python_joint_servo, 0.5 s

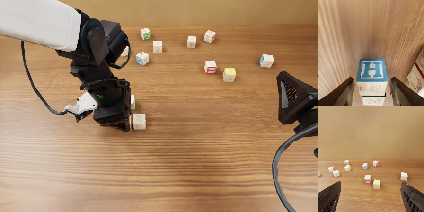R joints -7 2 1 2 -15 6, 244 -236 209, 99 13 0, 13 -99 -10, 76. L joints -23 106 62 -41 13 -115, 293 87 29, -1 -25 -97, 100 3 -1, 42. Camera 10 9 442, 62 -1 -79, -2 -100 -1
right.servo_j([-0.126, 0.034, 0.015, 0.030, -0.266, 0.108])
right.gripper.move(0.076)
left.servo_j([-0.393, 1.859, 1.080, -0.711, 0.227, -2.002])
left.gripper.move(0.042)

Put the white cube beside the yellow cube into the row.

right.servo_j([-0.120, 0.805, 0.351, 0.128, -0.089, 0.586])
right.gripper.move(0.062)
left.servo_j([-0.392, 1.785, 1.161, -0.806, 0.226, -2.002])
left.gripper.move(0.062)
